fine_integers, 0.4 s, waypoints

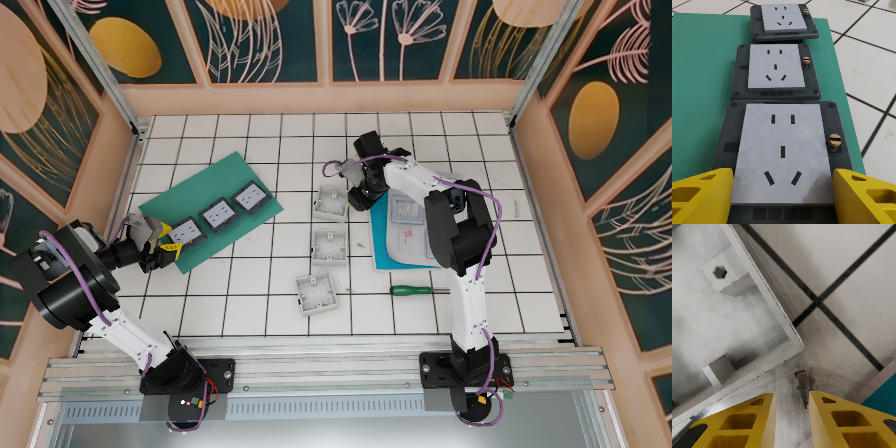R 435 -90 26, 22 26 -94, 73 -68 -2, 17. L 309 374 67, 55 -69 -46, -80 -60 -5, 50. Camera -142 -20 933, 49 -1 -87, -2 -100 0
43487,-9035,2574,-27077,-11722,-4630,1655,30867,37390,6680,21149,-10908,13152,5030

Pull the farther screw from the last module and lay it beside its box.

43561,-9035,2680,-27081,-11693,-4613,1614,31305,37634,4568,20855,-10958,13613,4466
